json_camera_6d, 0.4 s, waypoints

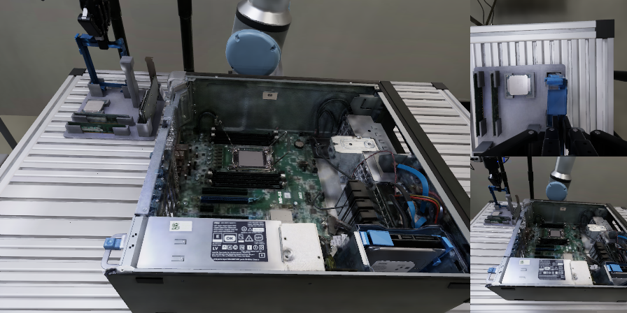R -325 -281 711, -5 70 71, 3 -71 71, 9. Camera 482, 5 -69 -72
{"arm": {"position": [-0.325, -0.281, 0.711], "rotation": [-0.998, -0.059, -0.016, 0.030, -0.708, 0.706], "gripper": 0.009}}

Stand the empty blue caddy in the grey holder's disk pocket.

{"arm": {"position": [-0.326, -0.277, 0.715], "rotation": [-0.998, -0.057, -0.015, 0.030, -0.708, 0.706], "gripper": 0.000}}
